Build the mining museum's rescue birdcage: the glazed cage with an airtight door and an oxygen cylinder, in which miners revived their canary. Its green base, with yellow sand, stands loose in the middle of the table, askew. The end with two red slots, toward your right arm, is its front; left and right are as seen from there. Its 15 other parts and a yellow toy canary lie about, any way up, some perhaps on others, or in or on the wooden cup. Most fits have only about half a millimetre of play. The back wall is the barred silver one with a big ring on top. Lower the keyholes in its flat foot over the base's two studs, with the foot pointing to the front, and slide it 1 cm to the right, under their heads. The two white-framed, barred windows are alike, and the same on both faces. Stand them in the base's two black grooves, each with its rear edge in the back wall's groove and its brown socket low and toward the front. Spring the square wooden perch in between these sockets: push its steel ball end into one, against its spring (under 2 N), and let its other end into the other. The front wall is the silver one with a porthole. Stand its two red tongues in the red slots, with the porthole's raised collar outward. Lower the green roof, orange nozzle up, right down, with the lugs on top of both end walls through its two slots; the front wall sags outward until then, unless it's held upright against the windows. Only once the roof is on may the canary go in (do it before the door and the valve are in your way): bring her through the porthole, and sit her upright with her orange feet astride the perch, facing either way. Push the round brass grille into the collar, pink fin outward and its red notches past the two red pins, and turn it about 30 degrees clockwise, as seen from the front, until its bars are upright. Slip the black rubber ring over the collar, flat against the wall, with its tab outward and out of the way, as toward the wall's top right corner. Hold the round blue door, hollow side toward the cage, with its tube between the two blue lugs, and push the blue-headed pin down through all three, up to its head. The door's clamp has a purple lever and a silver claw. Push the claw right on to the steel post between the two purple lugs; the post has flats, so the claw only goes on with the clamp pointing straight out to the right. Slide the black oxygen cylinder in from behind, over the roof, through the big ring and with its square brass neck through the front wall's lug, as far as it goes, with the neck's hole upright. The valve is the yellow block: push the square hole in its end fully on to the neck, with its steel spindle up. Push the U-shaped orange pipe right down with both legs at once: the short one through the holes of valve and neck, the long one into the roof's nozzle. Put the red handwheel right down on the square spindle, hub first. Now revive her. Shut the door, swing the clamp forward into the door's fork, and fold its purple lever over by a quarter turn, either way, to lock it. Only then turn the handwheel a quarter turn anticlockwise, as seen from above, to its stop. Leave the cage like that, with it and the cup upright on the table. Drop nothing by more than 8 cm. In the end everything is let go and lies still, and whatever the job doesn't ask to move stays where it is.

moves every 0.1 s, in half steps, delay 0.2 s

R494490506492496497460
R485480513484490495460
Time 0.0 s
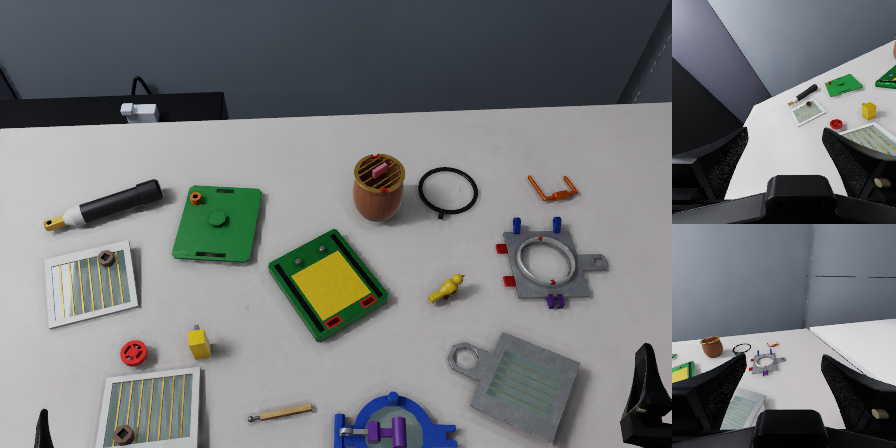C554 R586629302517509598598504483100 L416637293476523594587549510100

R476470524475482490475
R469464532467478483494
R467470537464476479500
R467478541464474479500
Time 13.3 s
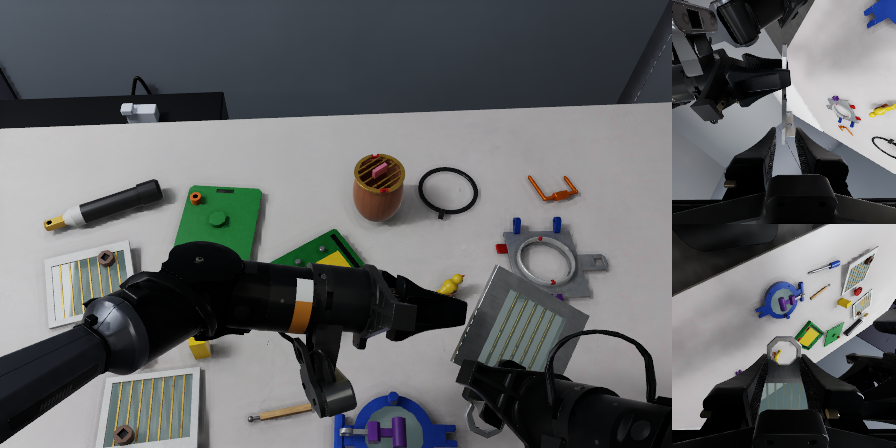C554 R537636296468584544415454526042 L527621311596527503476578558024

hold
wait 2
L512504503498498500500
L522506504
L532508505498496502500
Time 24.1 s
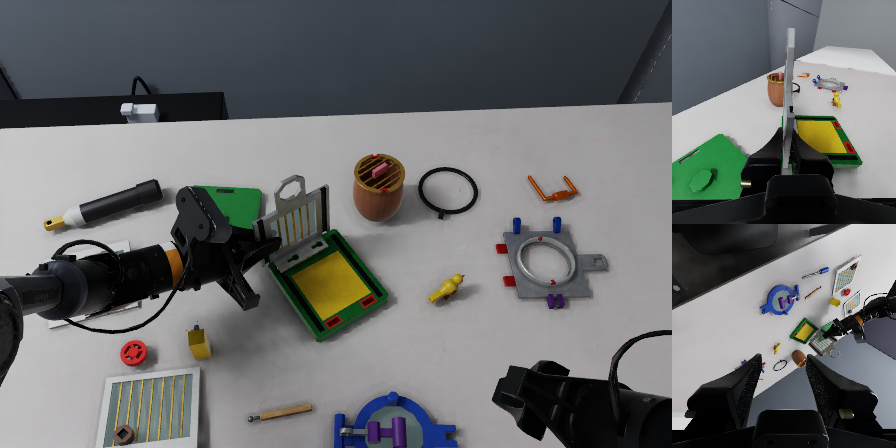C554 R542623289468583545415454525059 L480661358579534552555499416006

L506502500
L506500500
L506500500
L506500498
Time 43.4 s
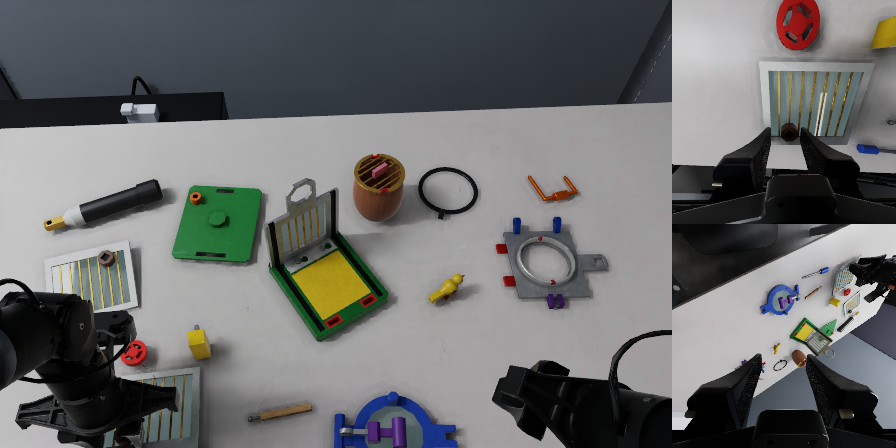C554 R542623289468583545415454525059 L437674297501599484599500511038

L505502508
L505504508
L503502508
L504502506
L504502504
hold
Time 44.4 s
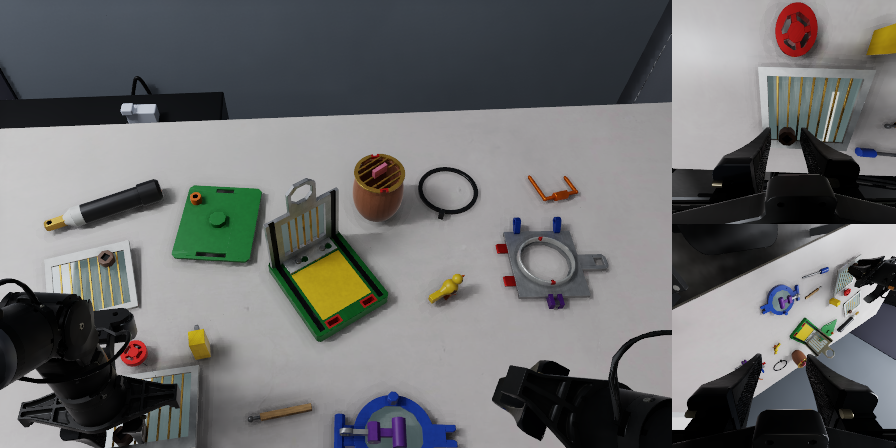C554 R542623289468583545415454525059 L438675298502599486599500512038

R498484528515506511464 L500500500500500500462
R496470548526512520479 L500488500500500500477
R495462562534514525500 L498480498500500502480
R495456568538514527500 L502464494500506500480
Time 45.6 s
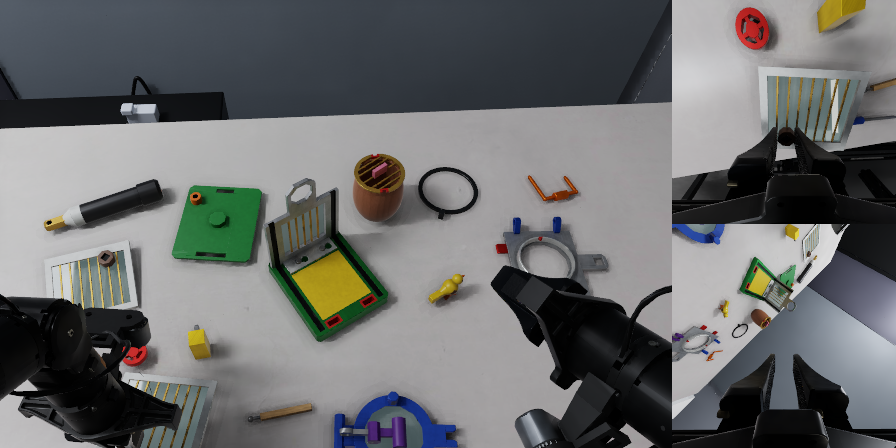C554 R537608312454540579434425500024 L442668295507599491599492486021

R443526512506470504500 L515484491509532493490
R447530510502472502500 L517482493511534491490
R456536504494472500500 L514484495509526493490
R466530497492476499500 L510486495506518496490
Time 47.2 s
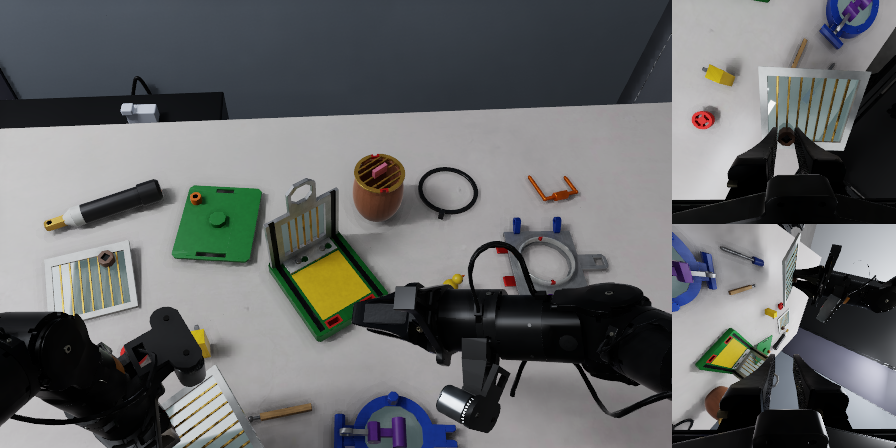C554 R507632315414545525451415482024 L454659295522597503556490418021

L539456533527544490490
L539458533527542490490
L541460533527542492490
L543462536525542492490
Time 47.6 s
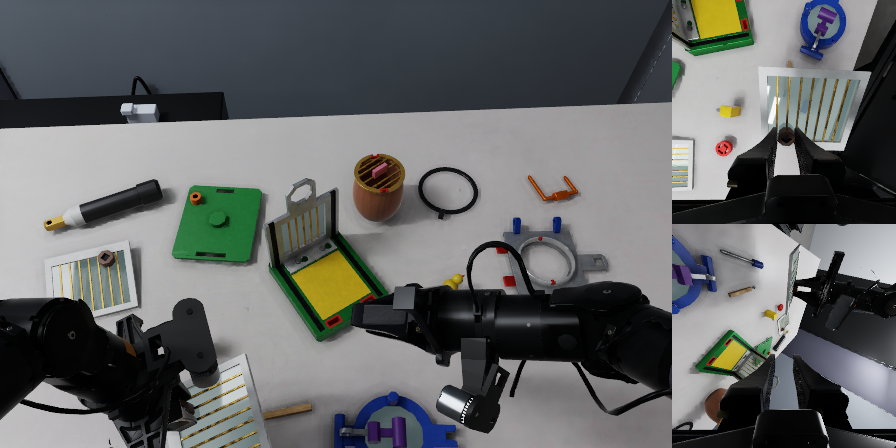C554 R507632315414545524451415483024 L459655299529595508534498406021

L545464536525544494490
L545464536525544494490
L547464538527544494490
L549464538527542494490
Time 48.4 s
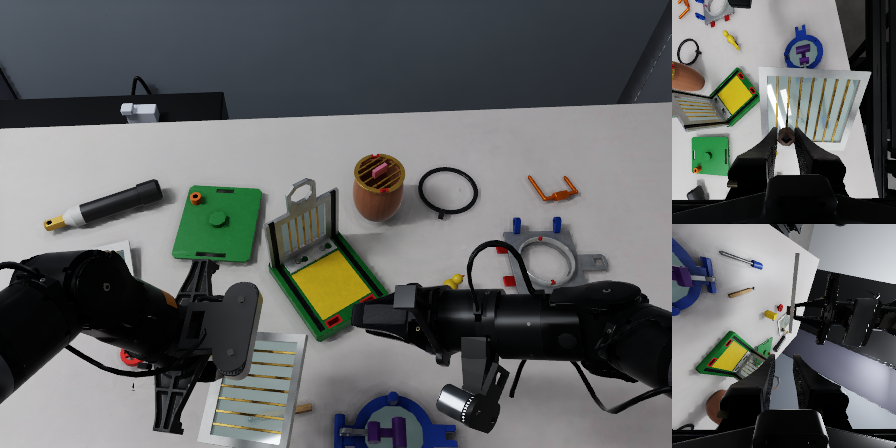C554 R507633315414545523451414484024 L474647311541590515484523404021

L530480522512522495490
L530482522512522495490
L528482520512520497490
L521482512510512497490
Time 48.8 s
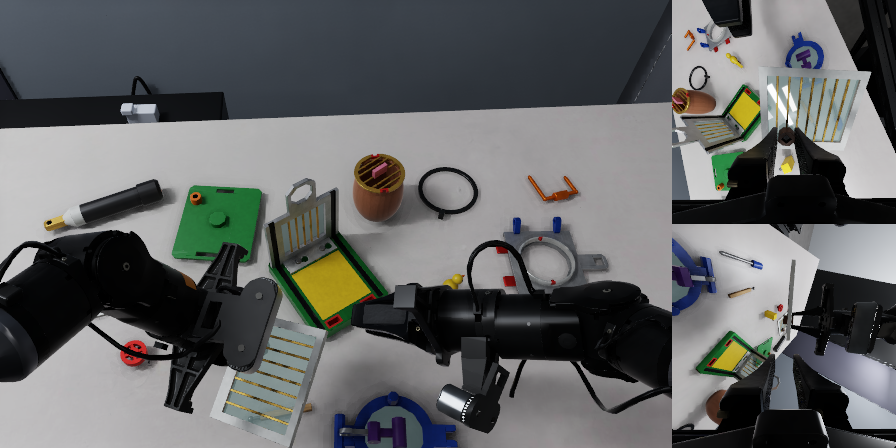C554 R507633315414545523451414484024 L478646315545588515470530409021

L519484512508510497490
L519484512508510497490
L521484514508512497490
L521484514508512497490
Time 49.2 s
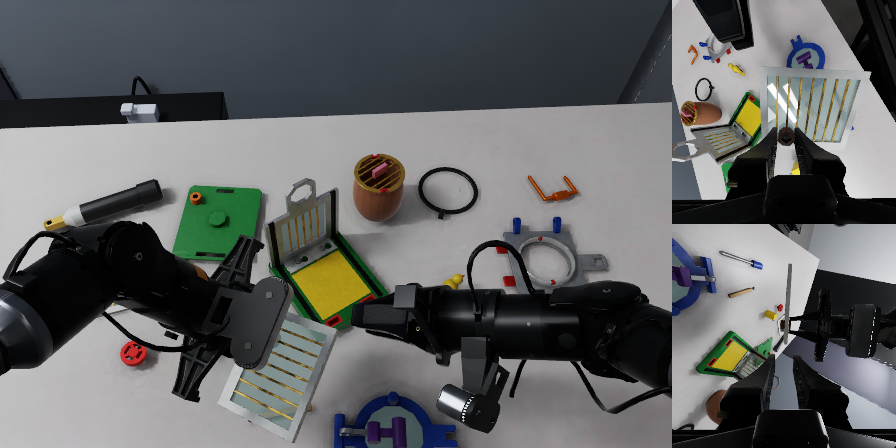C554 R507633315414545523451414484024 L481645317546588514463533413021

L519484514508510497490
L515484509506506496490
L510484505504504496490
L508484503
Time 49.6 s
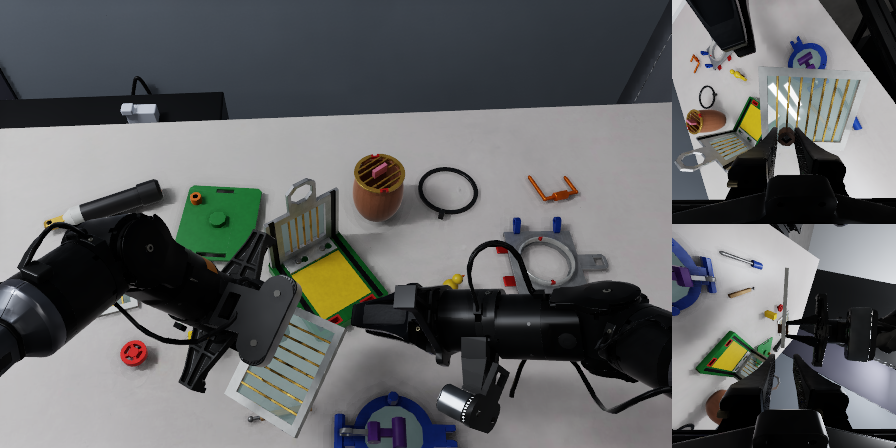C554 R507633315414545523451414484024 L483645318547587514458536416021

L508484503
L506484502
L506484502
L504488502
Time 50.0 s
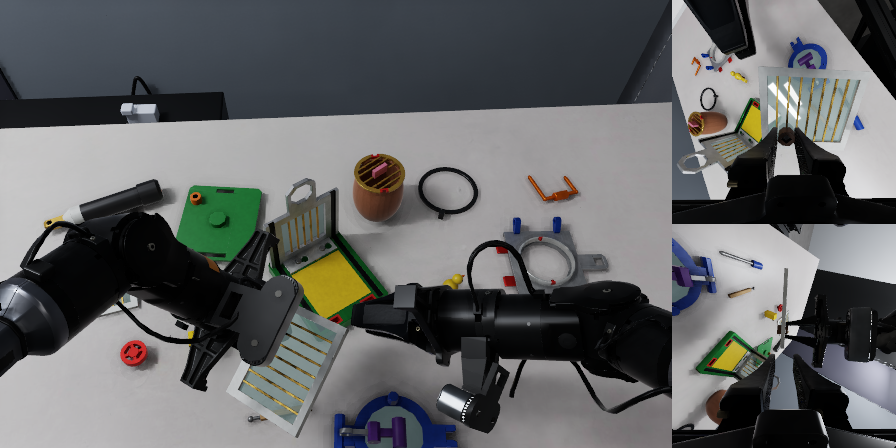C554 R507633315414545523451414484024 L484645319548587514458537417021

L502492498
L502494498
L500496498
L500496498
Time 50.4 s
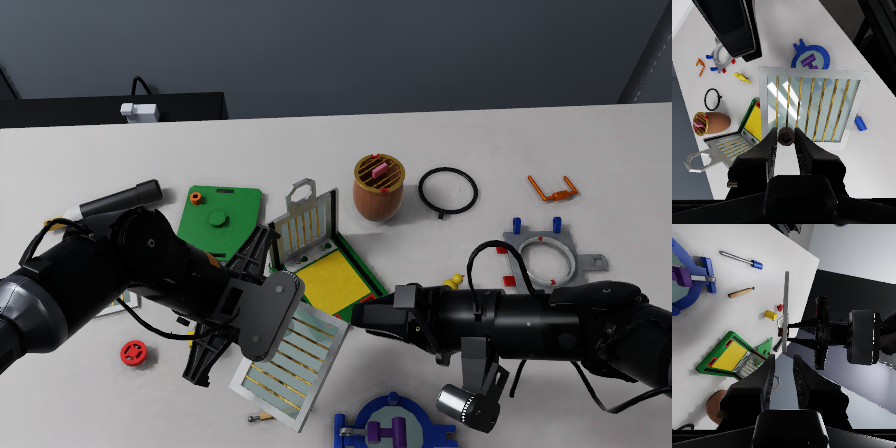C554 R507633315414545523451414484024 L484644319549586515458538417021

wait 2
R490504499
R480510496498502500500
R470514498
R468514503
R473512506500504500500
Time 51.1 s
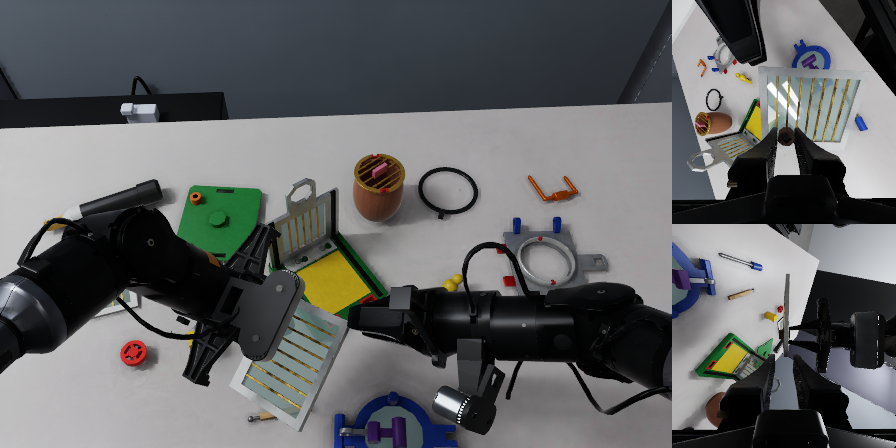C554 R505634315414545523451414485024 L485643319549586515458538418021

R477510508
R481508509
R483508509
R485506507
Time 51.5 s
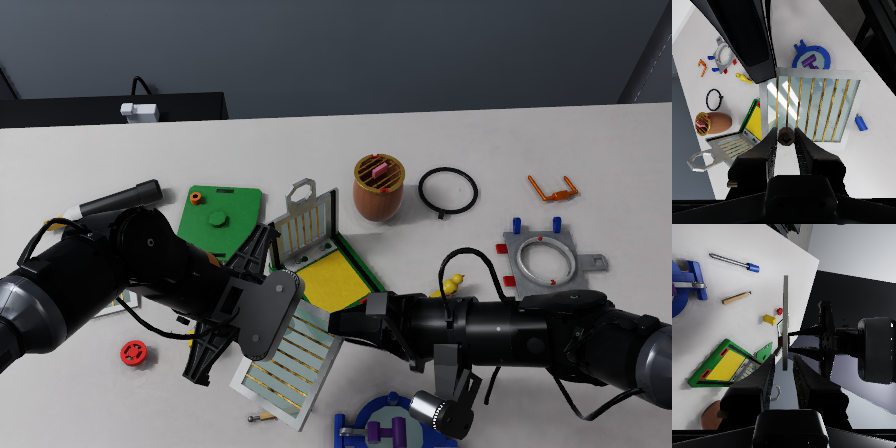C554 R501636314414545522451414486024 L485643319549586515458538418021

R485506507
R485506507
R489506507
R494504506
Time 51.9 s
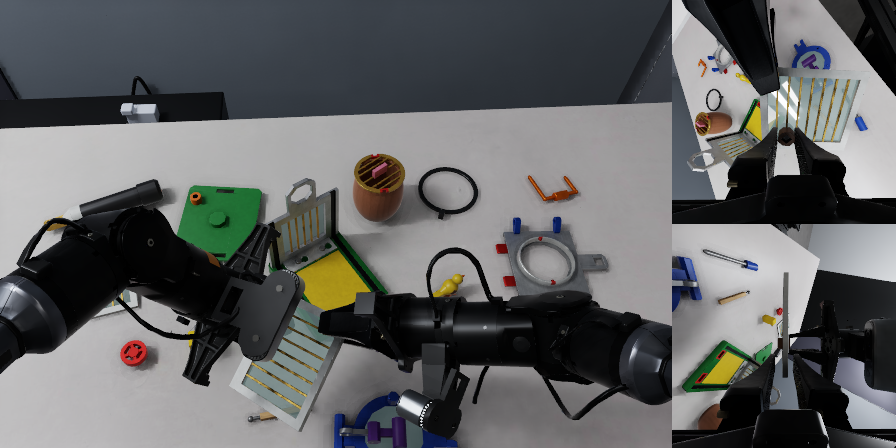C554 R499637315414545522451414486024 L485643319549586515458538418021

R496502504
hold
R498500502502502500476
R500500502502502500476
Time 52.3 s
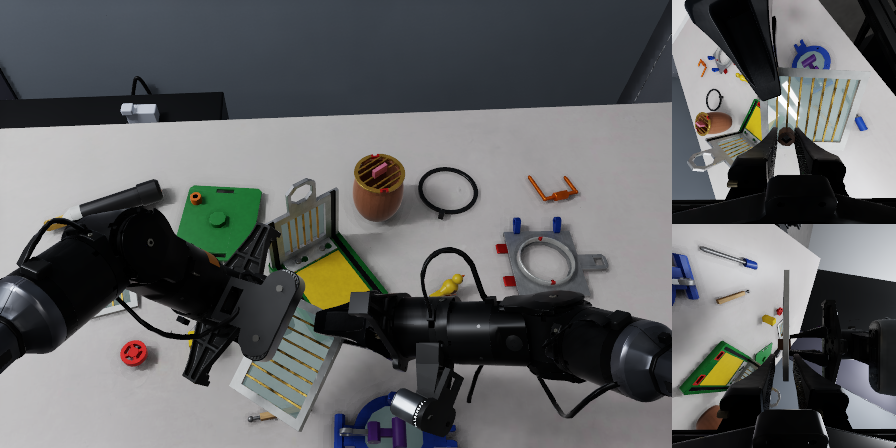C554 R498638316414545523451414486024 L485643319549586515458538418021

R500500502502502498491
R502502502500502498495
R502502502500502498495
R502502502500502498495
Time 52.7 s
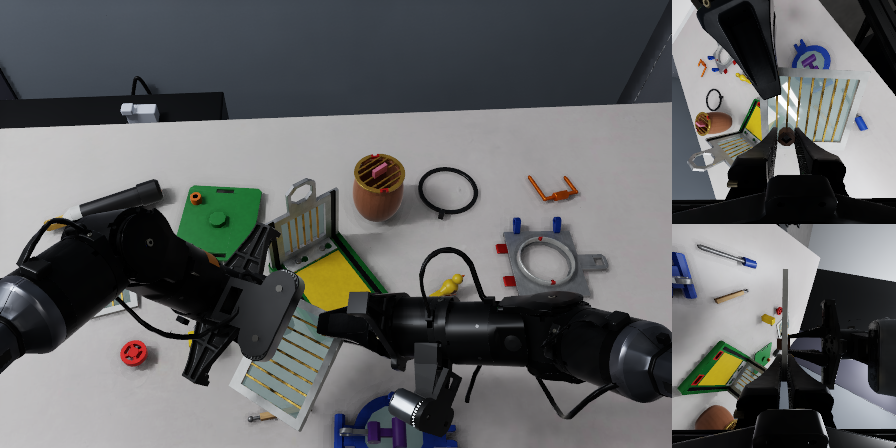C554 R497637316414545523451414486006 L484643320549586515458538418021

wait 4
L500500500500498500518
L500500500500498500518
L500500500500500500514
R494492494500496506495
R495492492500496506495 L496504500
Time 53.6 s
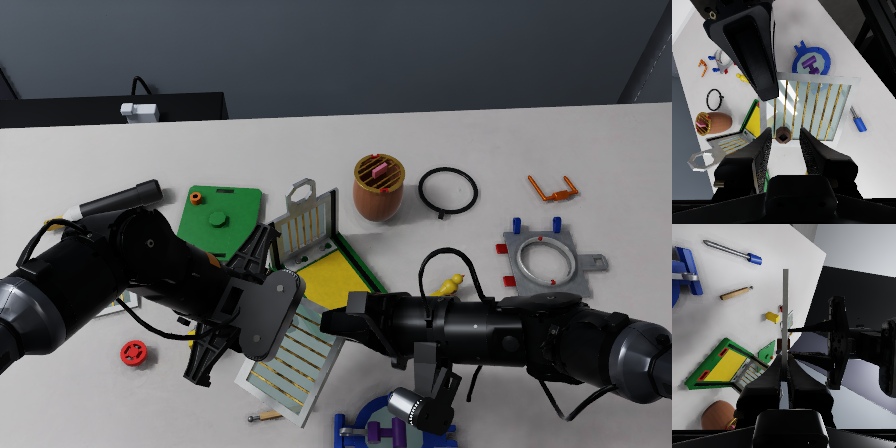C554 R498639317416547526449415486006 L485643319549586515459538417037

R495492492500496506495 L498502502
R496494496 L498502502
R498496498 L486484497
L474464494
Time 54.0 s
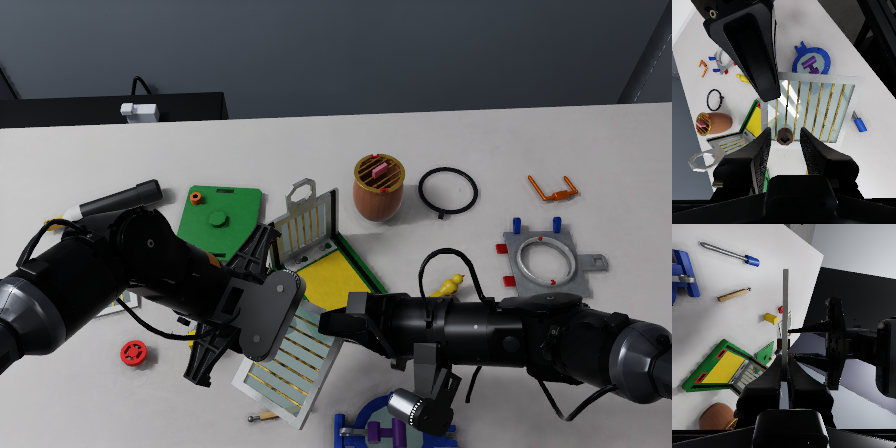C554 R498638316414546524450414486006 L485643319549586515459539417037

L465442491
L457428489
L459436489
L473462492
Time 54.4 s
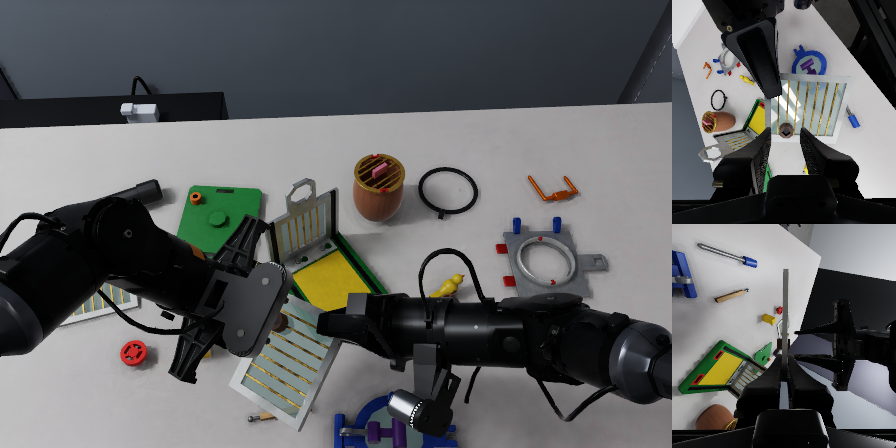C554 R497637316414545524451414486006 L482637318550585515458539418037

L484486497
R508500505496508500495 L492498499
R515500509490518501495 L494500502
R527498516484530503495 L494498502
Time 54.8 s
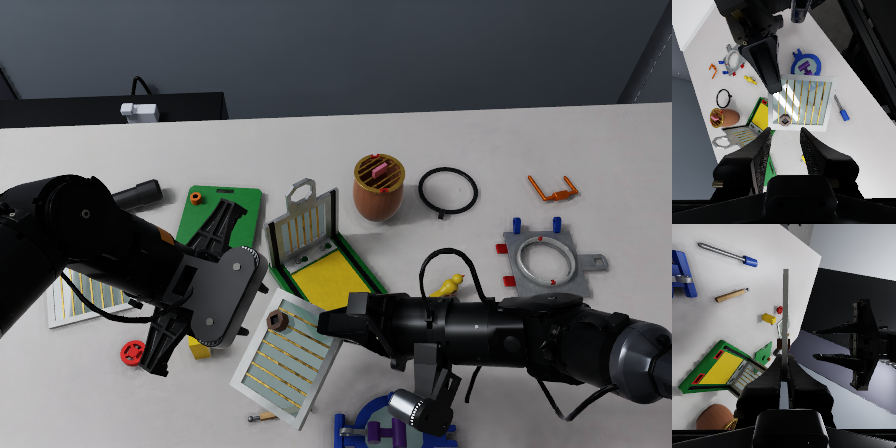C554 R497638316414545524451414486006 L478631317550585515458539418037

R534494523480540504495 L494498502
R538492525477542506495 L496500502
R538494525475544508495
R538496523475544510495
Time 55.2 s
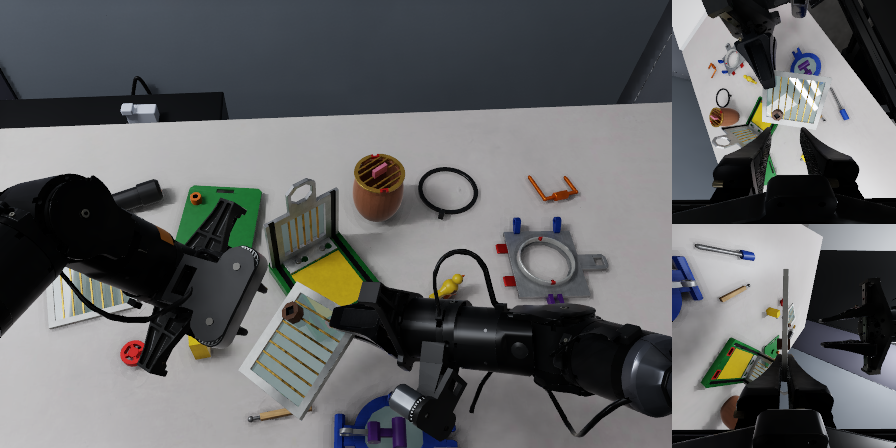C554 R502638318418546533451413501006 L478631317549586515458539418037

R540496523475544510495
R538498521475542510495
R538498521475542510495
R539500519475542512495
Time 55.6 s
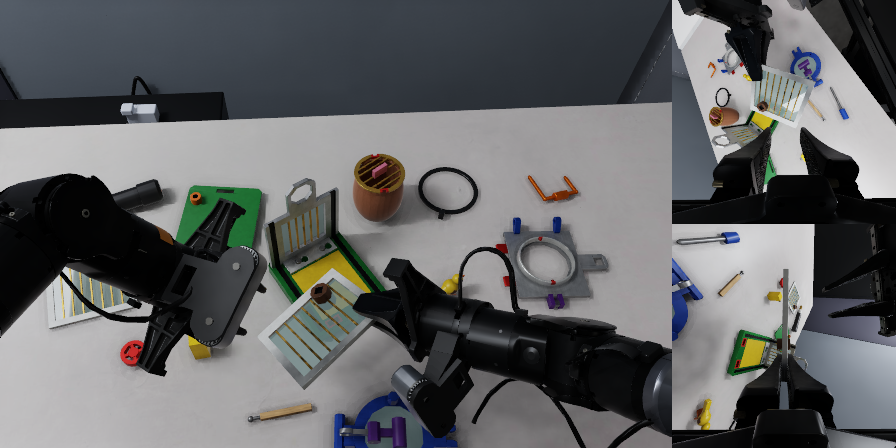C554 R507639322424548544457412522006 L478631317549586515458539418037

R537500519475542512495
R537500519475540512495
R535500517475540514495
R533500517475540514495
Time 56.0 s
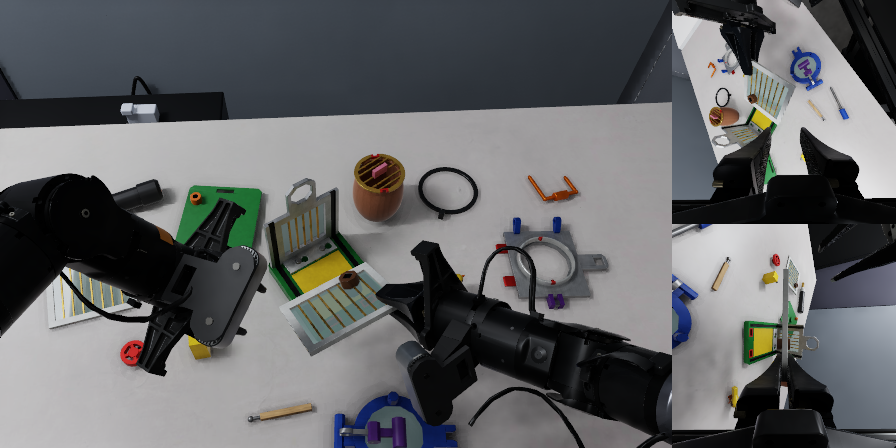C554 R515640326435551555471415545006 L478631317549586515458539418037

R531500516475540514495
R529500516475540516495
R525496516475540516495
R521492518476538518495
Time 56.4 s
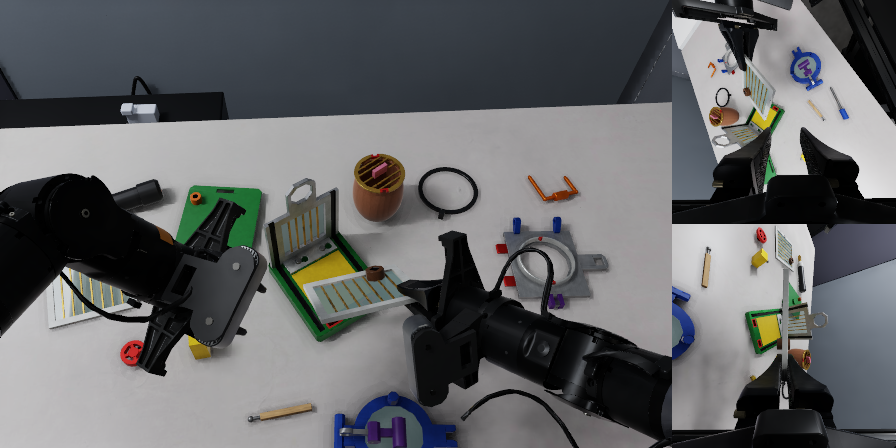C554 R521642329445557561489422562006 L478631317549586515458539418037

R519492518476538518495
R515494517476538520495
R513496517476538520495
R509500515474536518495
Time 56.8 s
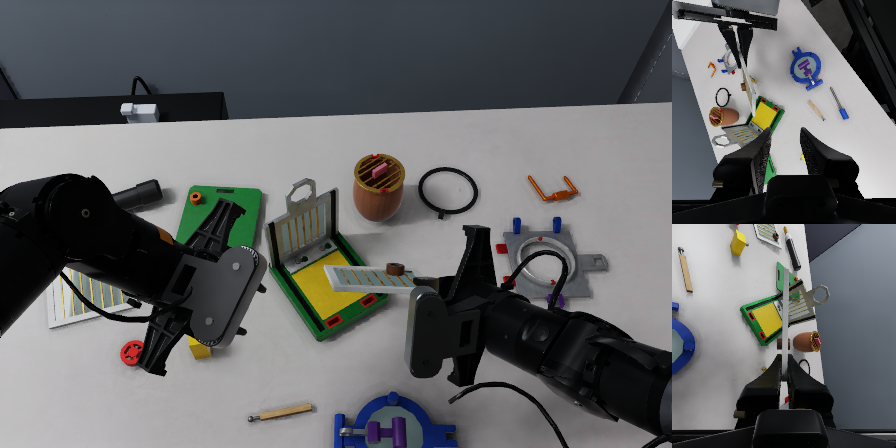C554 R525644331454561564511432573006 L478631317549586515458539418037

R507502515475534516495
R505504516475536516495
R503504516474538518495
R499504516475538516495
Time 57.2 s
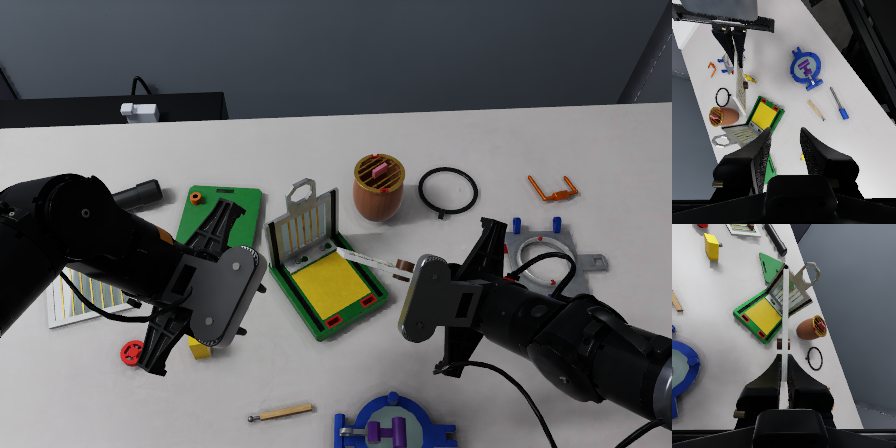C554 R527644333459565564530444577006 L478631317549586515458539418037

R497504516475538516495
R491502515475536516495
R485502515474532518495
R479502514472532520495
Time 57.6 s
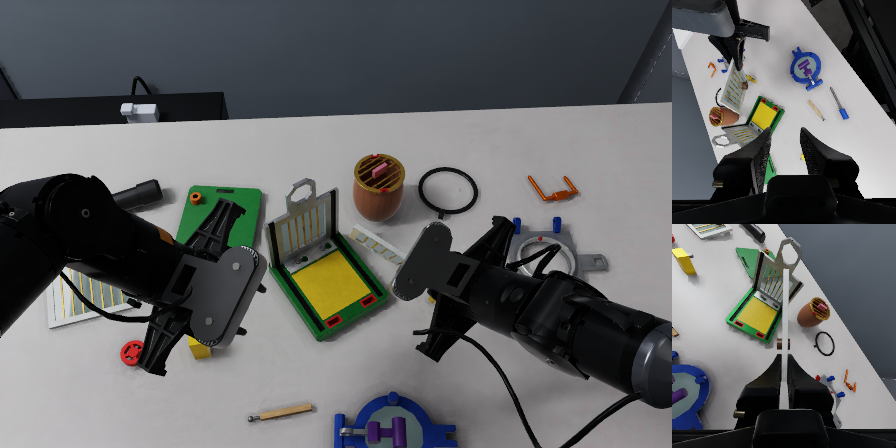C554 R528646336467571562553461575006 L478631317549586515458539418037

R475502514470532520495
R469500514470532520495
R465500513470532522495
R465506513474526518495
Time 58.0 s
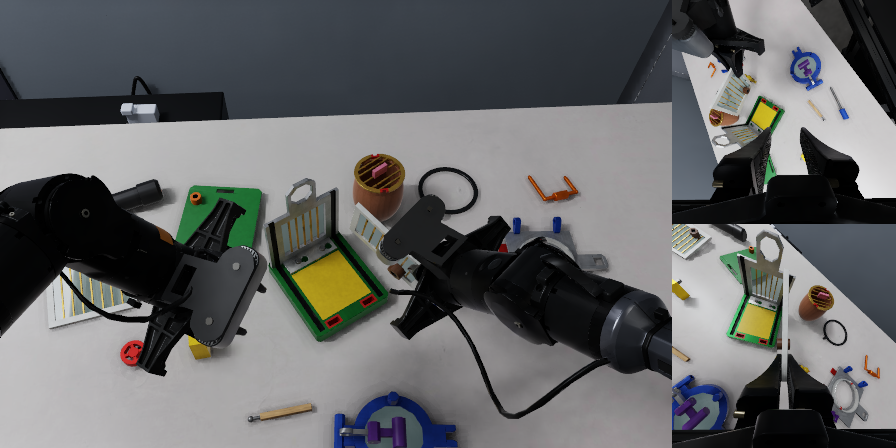C554 R524647339470578556572480566006 L478631317549586515458539418037

R469508512481520515495
R473510510485514509495
R481504507492508505495
R486504505
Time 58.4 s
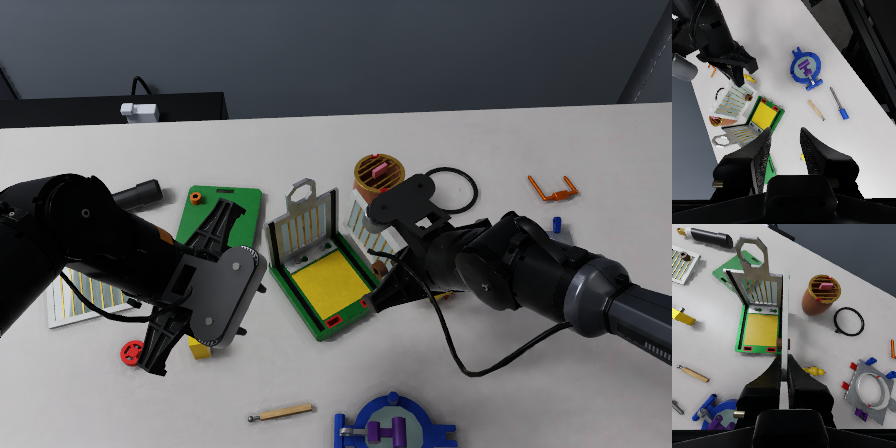C554 R520649341470582549583496556006 L478631317549586515458539418037

R490506505
R489508507
R487506509
R487504511
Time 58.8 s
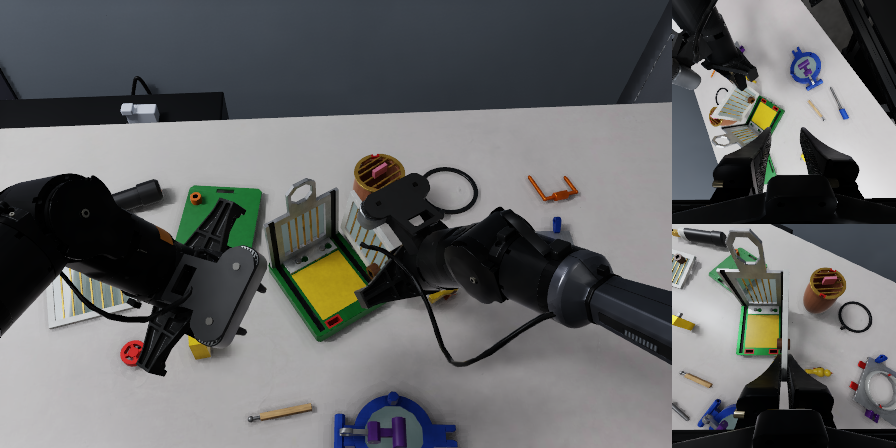C554 R519651342471583547585499553006 L478631317549586515458539418037

R487498509
R489492507
R490490505
R490488505
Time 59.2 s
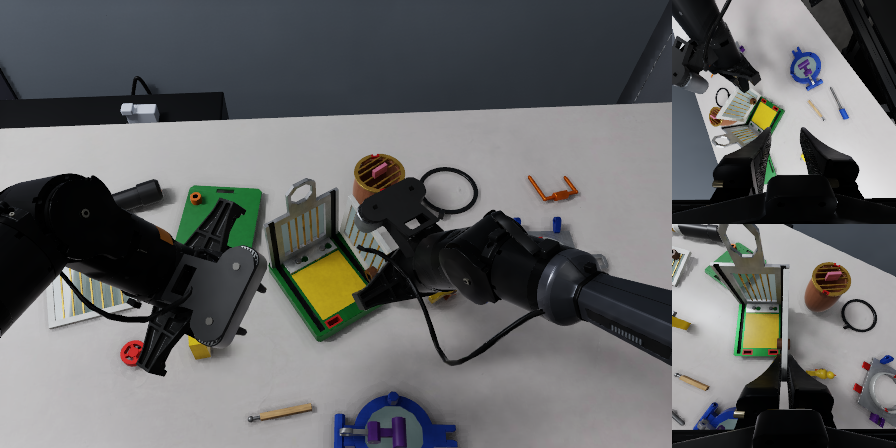C554 R518654342471584547585499553006 L478631317549586515458539418037

R490488505
R490488505
R494492504
R496496502
hold
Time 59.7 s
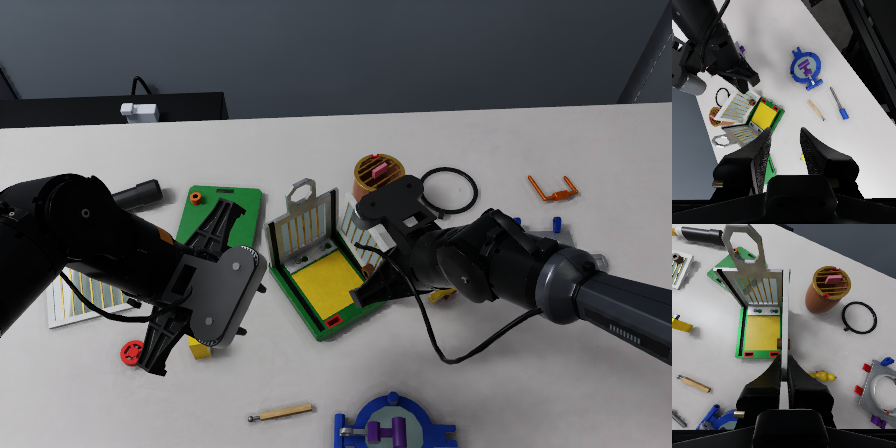C554 R517653343470583547585500553006 L478631317549586515458539418037

hold
hold
hold
hold
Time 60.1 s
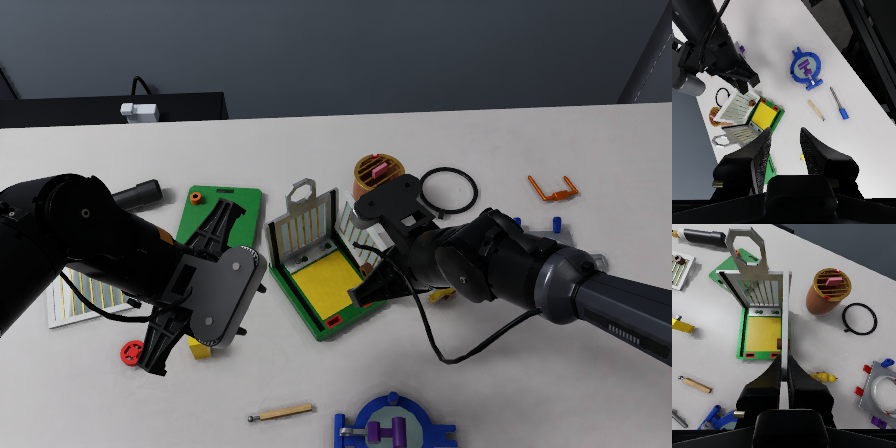C554 R517653343470583547584500554006 L478631317549586515458539418037

R500502506
R499504510502500500495
R501504510
R501504508
R504502506
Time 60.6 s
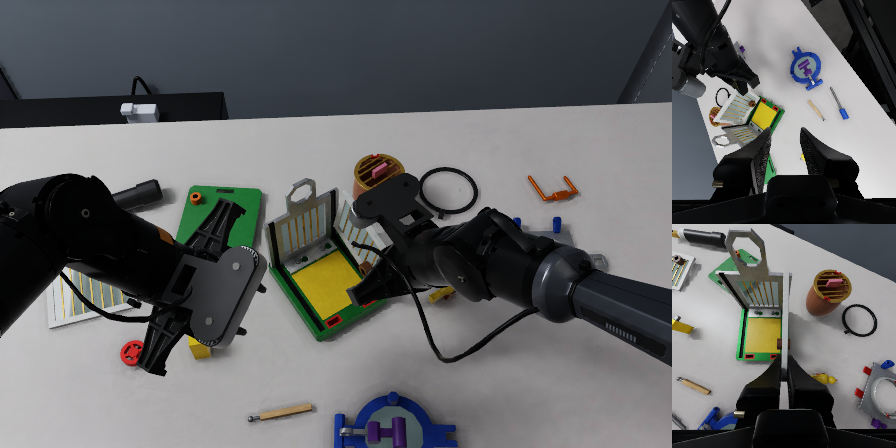C554 R516653344470583548584499554006 L478631317549586515458539418037

R504500504
R504500504
R506500504
R506500504
R504502502
hold
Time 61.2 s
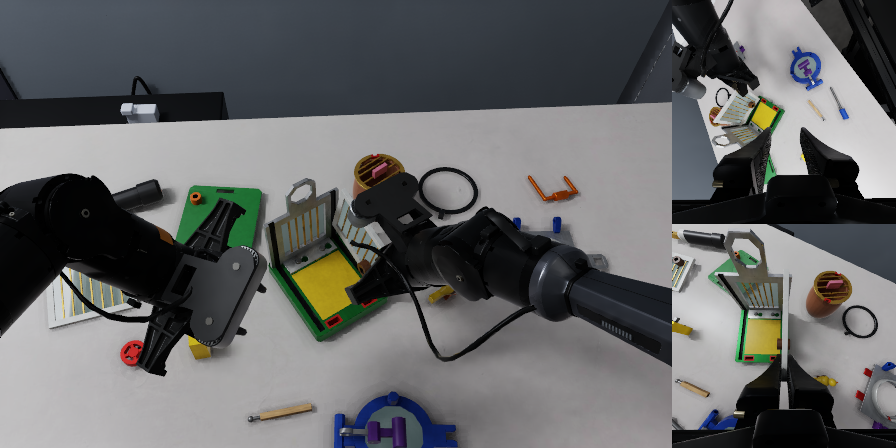C554 R516653344470582548584499554006 L478631317549586515458539418037

R502502500
R502504500
R502506500
R502508500
R502508498
R500508498
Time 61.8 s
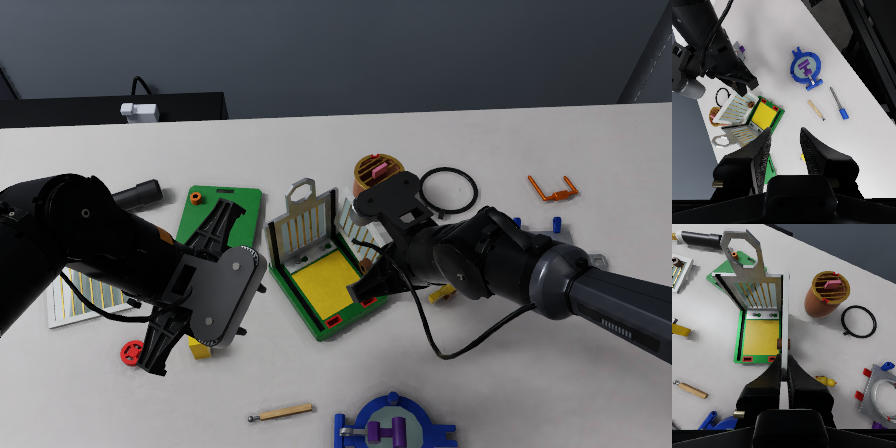C554 R516653345470582549585499553006 L478631317549586515458539418037

R500508496500498500495
R498506496
R498506496
R498506494
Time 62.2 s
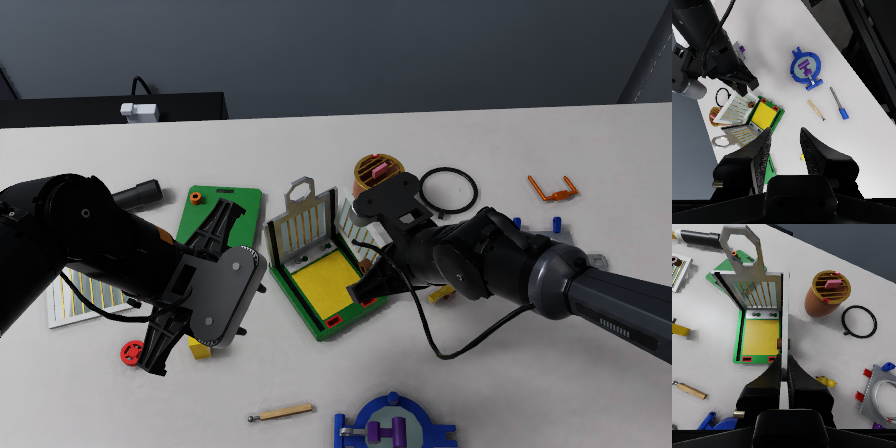C554 R516654345470582549584499554006 L478631317549586515458539418037

R500506496
R502508498
R502506498
R502506500
